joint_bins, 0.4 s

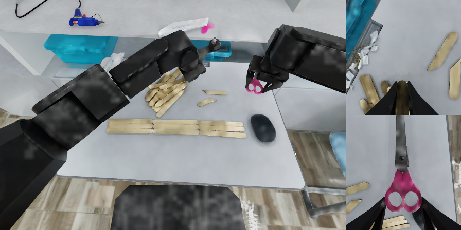R joints -62 41 76 -97 -79 -77 79, 557 -251 65, 0 0 -100, -39 -92 0, 52. L joints 49 -9 -57 77 38 -12 -73, 621 -52 55, 32 -33 -89, -88 -46 -15, 15. Torso joints 160. Base. Camera 217 26 461, 50 0 -86, 0 -100 0

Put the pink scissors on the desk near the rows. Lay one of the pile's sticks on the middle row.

128 128 128 128 128 128 128 28 121 126 123 150 138 135 122 25 128 128 128 128
